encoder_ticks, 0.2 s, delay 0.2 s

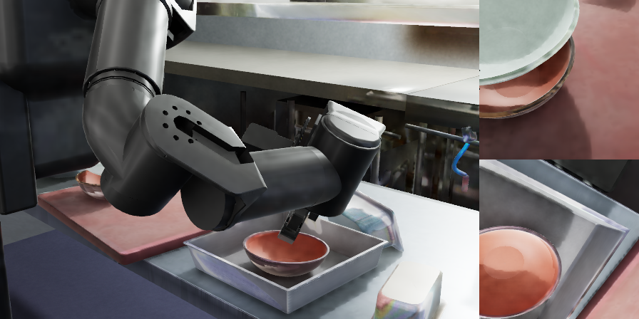R joints 43 -36 -30 -118 20 -35 72, 228 -313 145, 23 53 -81, 85 30 44, 45. L joints 60 22 36 -135 -51 -27 -47, 209 341 136, 53 -21 -82, -78 27 -57, 4. Camera -495 -894 533, 69 67 -29, 70 -72 0
2538,1643,1710,705,2281,1649,2868,45,2735,2297,2463,511,1473,1736,1509,4

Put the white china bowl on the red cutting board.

2538,1643,1710,705,2281,1649,2868,45,2643,2474,2372,519,1514,1671,1463,0
